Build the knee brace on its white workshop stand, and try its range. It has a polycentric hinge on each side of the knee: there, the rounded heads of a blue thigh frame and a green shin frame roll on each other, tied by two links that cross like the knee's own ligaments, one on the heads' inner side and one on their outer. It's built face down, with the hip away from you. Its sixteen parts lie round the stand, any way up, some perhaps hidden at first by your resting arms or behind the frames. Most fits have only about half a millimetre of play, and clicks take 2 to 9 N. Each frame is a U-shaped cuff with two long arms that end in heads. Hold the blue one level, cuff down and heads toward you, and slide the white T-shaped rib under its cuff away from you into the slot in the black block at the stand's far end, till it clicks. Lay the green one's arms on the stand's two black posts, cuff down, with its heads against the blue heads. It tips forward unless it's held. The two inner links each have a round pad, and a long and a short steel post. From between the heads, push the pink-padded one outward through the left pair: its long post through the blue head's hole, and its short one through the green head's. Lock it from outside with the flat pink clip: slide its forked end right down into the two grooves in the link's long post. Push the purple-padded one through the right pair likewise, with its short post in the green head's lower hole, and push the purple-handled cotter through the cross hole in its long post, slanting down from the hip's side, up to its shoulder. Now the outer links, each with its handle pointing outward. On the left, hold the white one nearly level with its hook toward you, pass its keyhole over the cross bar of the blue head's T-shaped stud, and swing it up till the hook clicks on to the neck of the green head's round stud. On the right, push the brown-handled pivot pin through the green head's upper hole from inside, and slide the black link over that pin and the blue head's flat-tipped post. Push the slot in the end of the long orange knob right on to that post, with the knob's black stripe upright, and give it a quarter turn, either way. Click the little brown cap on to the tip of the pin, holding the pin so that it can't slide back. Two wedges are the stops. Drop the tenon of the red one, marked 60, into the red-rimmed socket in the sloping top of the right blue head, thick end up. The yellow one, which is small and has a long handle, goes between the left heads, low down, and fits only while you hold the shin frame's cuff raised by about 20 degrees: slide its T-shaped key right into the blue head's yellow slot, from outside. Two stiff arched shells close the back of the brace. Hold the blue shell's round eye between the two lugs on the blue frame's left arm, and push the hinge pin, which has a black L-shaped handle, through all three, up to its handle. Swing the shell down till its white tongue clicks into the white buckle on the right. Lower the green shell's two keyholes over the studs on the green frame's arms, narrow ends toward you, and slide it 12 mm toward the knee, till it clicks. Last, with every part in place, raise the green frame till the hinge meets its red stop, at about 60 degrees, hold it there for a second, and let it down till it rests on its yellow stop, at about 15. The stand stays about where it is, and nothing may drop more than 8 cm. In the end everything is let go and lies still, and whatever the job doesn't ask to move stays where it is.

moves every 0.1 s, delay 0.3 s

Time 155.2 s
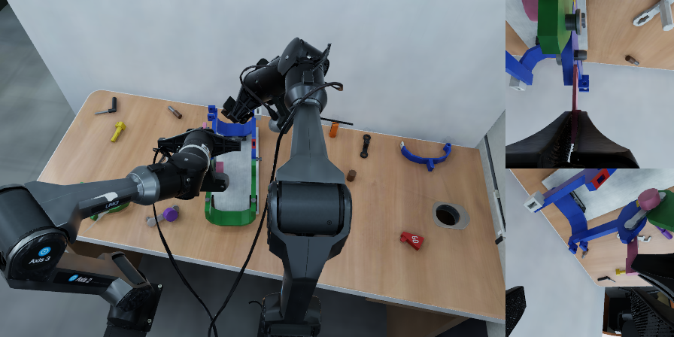C556 R492645390454577543446514417090 L473664383503552585400502502007

L499502498
hold
hold
hold
hold
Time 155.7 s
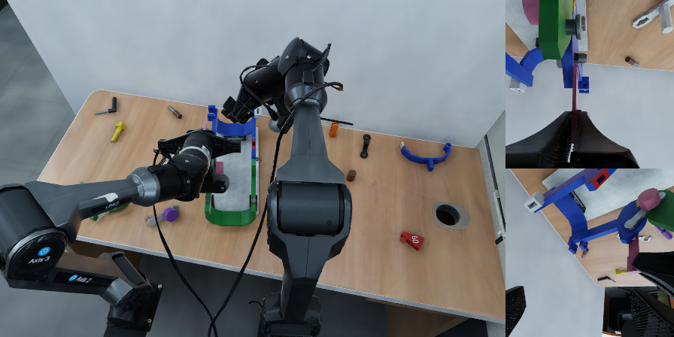C556 R492645390454577543446514417090 L473665383502552585400501502007

L499501500
L500503500501499501494
L500504499
L500505499
L500503500
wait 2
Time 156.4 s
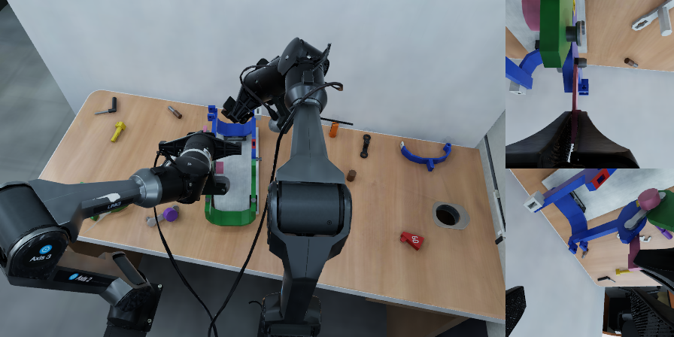C556 R492645390454577543446514417090 L473666382502552585400501501007

hold
hold
L500503500
L500505500
L500507500500499501494
L500508500
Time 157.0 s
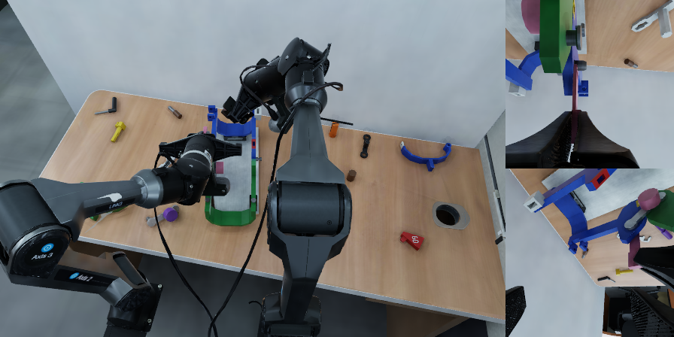C556 R492645390454577543446514417090 L473666382501552586400500501007

L500506500
L500503500
hold
hold
hold
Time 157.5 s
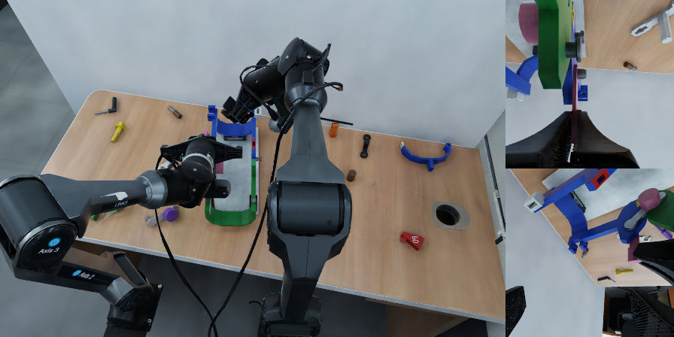C556 R492645390454577543446514417090 L473669382500551586400500500007

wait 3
L500500500500500500514
L499499500500500500509
L499499500500500500506
L500498500
L500498501
L500498501
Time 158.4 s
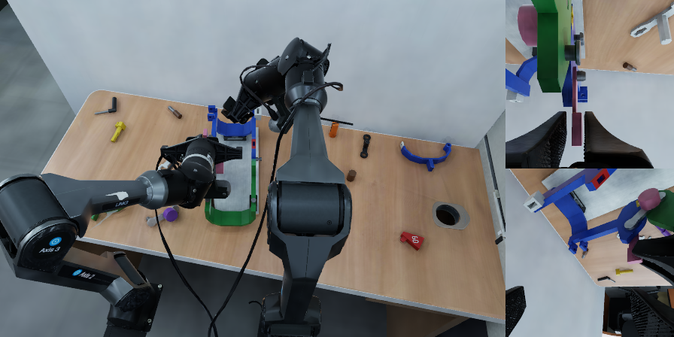C556 R492645390454577543446514417090 L473669382500552586400499500017

L500498501
L500498501
L500498500
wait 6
L500497498500500499529
L500495495501500499529
L501494492500500500517
L501494491
L498495489
L498494489
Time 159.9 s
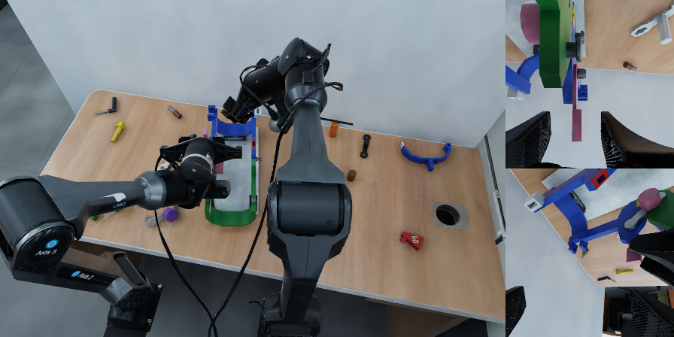C556 R492645390454577543446514417090 L473668381501551586400501500044

L496493489500498500500
L494494490500497499500
L492494492500495498500
L492495494500495497500
L491495496499494497500
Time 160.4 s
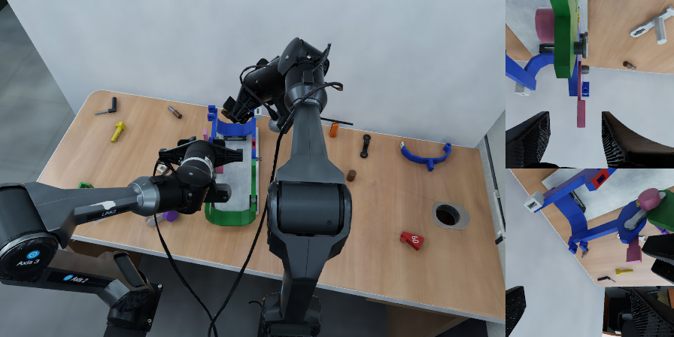C556 R492645390454577543446514417090 L473665378501552586400502500044

L492495496499494496500
L492494496499494496500
L492494496500494496500
L493494496500494496500
L493494496500494496500
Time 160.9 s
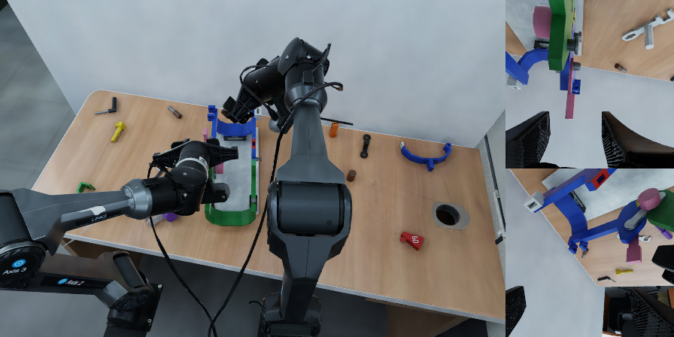C556 R492645390454577543446514417090 L470664375497553585401507492044

L493494496499493495500
L493494495499493495500
L493494495499493494500
L493495494499494495500
L493495494499494494500
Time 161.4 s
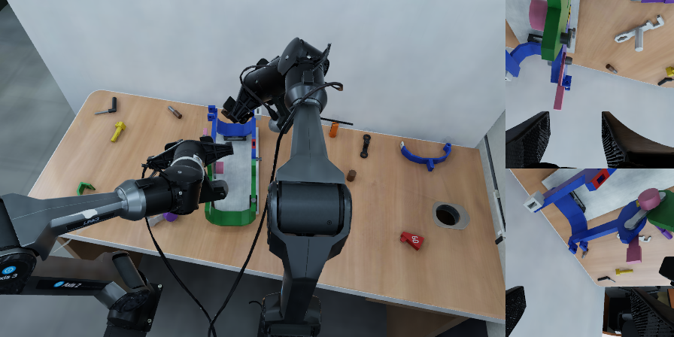C556 R492645390454577543446514417090 L467661374493554584402513484044

L493496494499494494500
L492495492498492493500
L491495491497491492500
L488495485495488488500
L485495480494485485500
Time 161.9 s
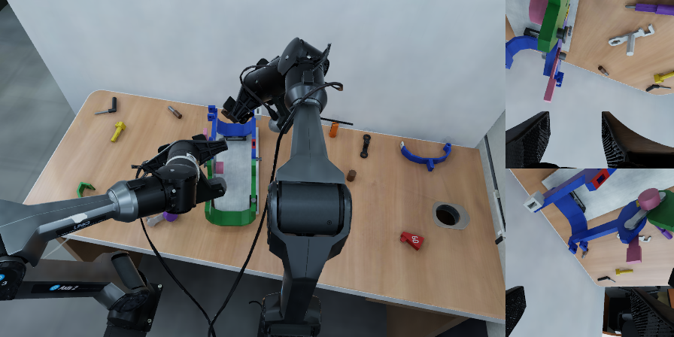C556 R492645390454577543446514417090 L464660372491556582405520475044

L485496475492484484500
L485498472490484483500
L485502475490483484500
L484505478490482484500
L483508484491480486500
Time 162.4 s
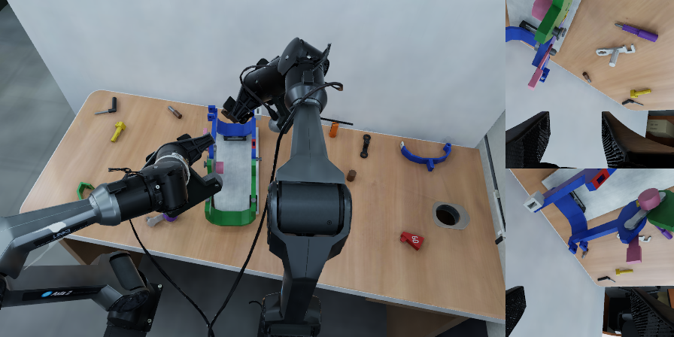C556 R492645390454577543446514417090 L459658365488563576415533458044

L481510489492479487500
L481511492494478488500
L482511492494478488500
L484511492495477488500
L485511491495478488500
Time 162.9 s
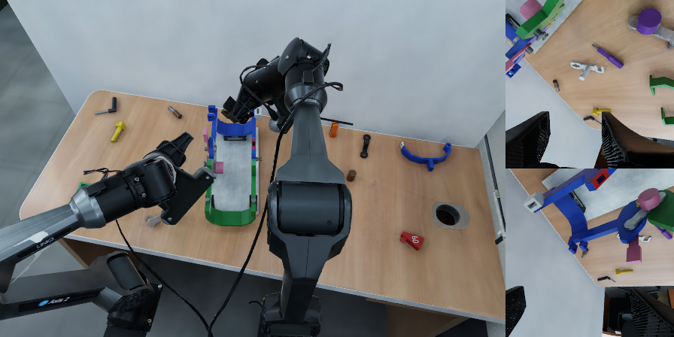C556 R492645390454577543446514417090 L453660358484575564437542435044

L489508494497484492500
L491507494497486493500
L492507494497487493500
L491508493497486493500
L494506494497490495500
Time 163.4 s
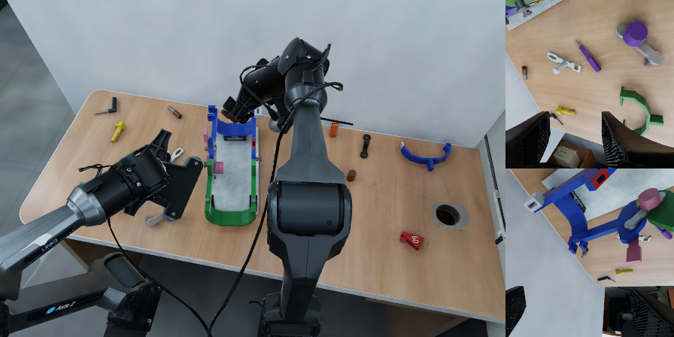C556 R492645390454577543446514417090 L447664356479581554463545419044

L494506495498490495500
L494506494498489495500
L493507494498487494500
L494507494497488494500
L496506495498492496500
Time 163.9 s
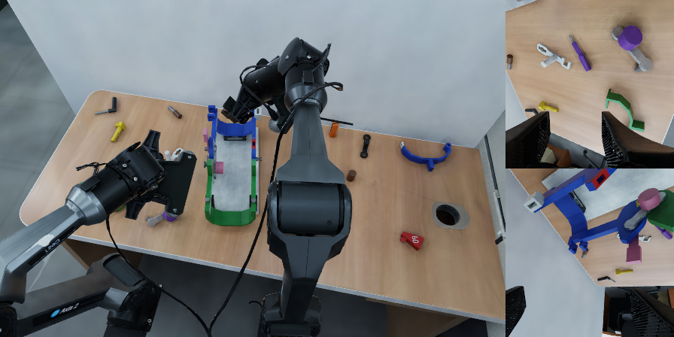C556 R492645390454577543446514417090 L444665354478584549479545413044

L498504496498496498500
L499503497
L499503497
L499502498
L499502498
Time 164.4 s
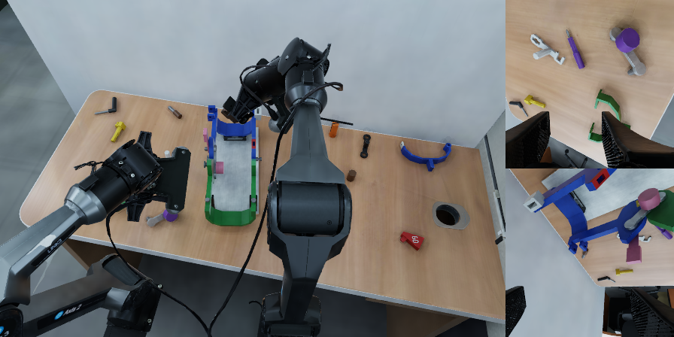C556 R492645390454577543446514417090 L443667353477586545491544411044

L499502499
hold
hold
hold
L497503497499493496500
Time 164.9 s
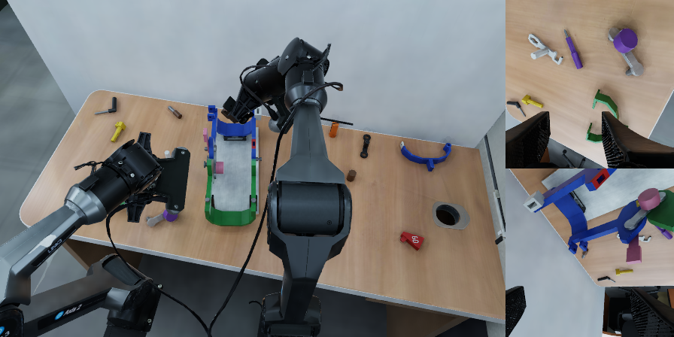C556 R492645390454577543446514417090 L442667353477587544492544410044

L493506494498485493500
L492507492498480490500
L492507491498479489500
L493508491498478489500
L494507492498478489500
L495506492498478489500
L495506492499478489500
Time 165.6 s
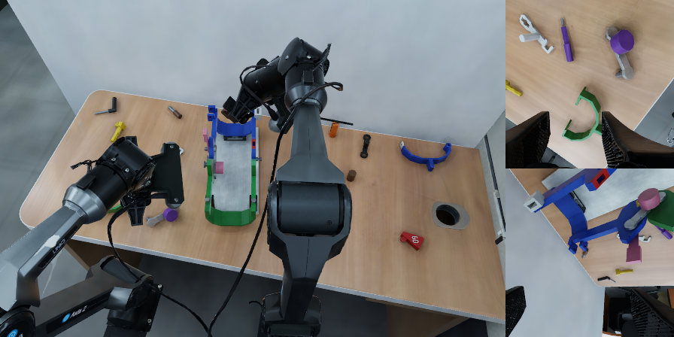C556 R492645390454577543446514417090 L439669350478590537516541410044

L496505493499478489500
L497505493499478489500
L498505494499478489500
L498505494499478489500
L499504494500478489500
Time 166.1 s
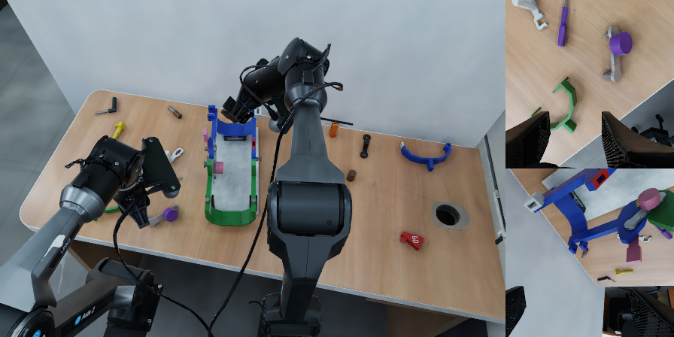C556 R492645390454577543446514417090 L437672347481594528549534420044

L499504495500478489500
L499504496500478490500
L499503496500478490500
L500502497500478489500
L500502497500478489500
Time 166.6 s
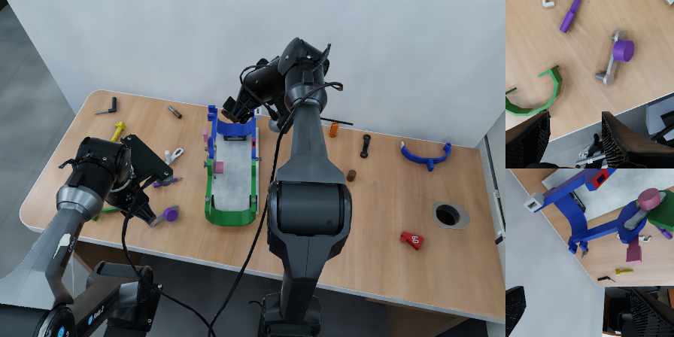C556 R492645390454577543446514417090 L435674344488597522579523443044

L501502498501478489500
L501501499501478490500
L500501500501478490500
L500501500501478489500
L500500501501478489500
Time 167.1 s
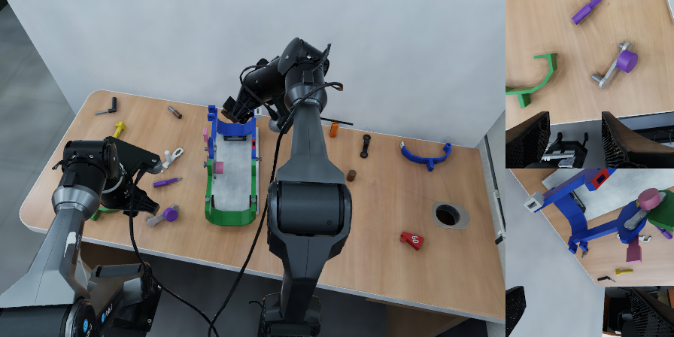C556 R492645390454577543446514417090 L435675343495598519594511468044

L501500501502478489500
L503503502500479489500
L506506503498480487500
L510510505495481486500
L513514506493483484500
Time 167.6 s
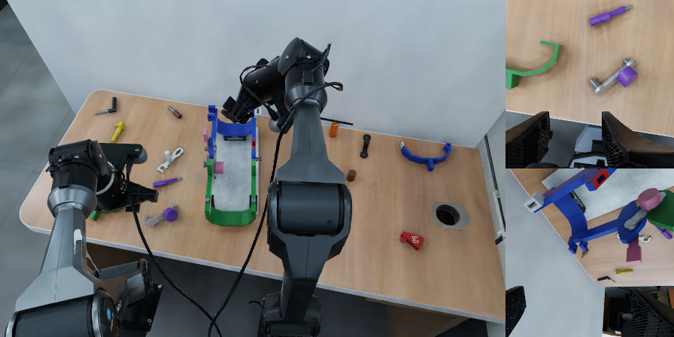C556 R492645390454577543446514417090 L434675343503598520600497499044

L515516506491483484500
L515516507491483484500
L514515508492483485500
L513514509492482485500
L513513509492482486500
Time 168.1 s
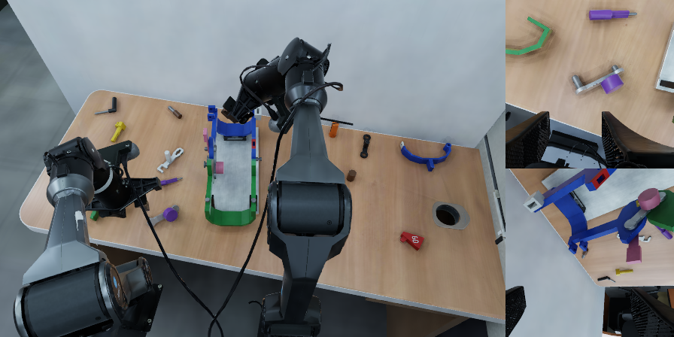C556 R492645390454577543446514417090 L439679344518597514594479526044

L512513509492482486500
L508509507495488491500
L506508508495489492500
L505508507495489493500
L505508507495488492500
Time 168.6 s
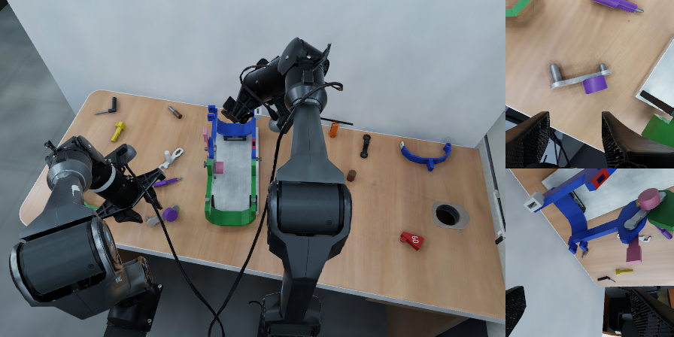C556 R492645390454577543446514417090 L444685345535593507579466551044

L503506506497492495500
L503506506497492495500
L504507506496491494500
L505508507495489493500
L504506506496491494500
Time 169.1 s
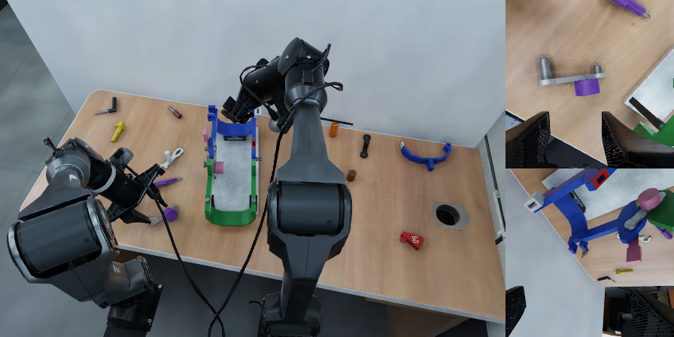C556 R492645390454577543446514417090 L447687346544590505568463564044

L501504505498494497500
L500503503
L499503502
L499503502
L499502503
